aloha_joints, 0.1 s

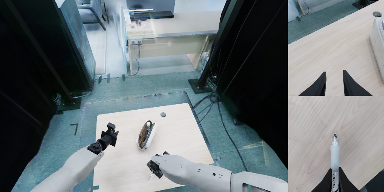R joints -27 -25 84 77 -129 21 -60, 352 -22 66, 8 -6 -100, -71 -71 -1, 9. L joints 5 40 -42 -78 38 3 -1, 552 239 165, 76 -33 -56, -42 -91 -3, 24. Torso joints -124. Base. Camera 159 61 1036, 62 0 -78, 0 -100 1
[0.085, 0.700, -0.732, -1.362, 0.657, 0.057, -0.024, 0.27, -0.469, -0.430, 1.469, 1.351, -2.260, 0.358, -1.043, 0.10, -0.124, 0.000, 0.000, 0.000]

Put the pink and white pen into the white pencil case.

[0.053, 0.677, -0.744, -1.359, 0.626, -0.019, -0.056, 0.26, -0.530, -0.448, 1.491, 1.402, -2.267, 0.360, -1.039, 0.03, -0.124, 0.000, 0.000, 0.000]
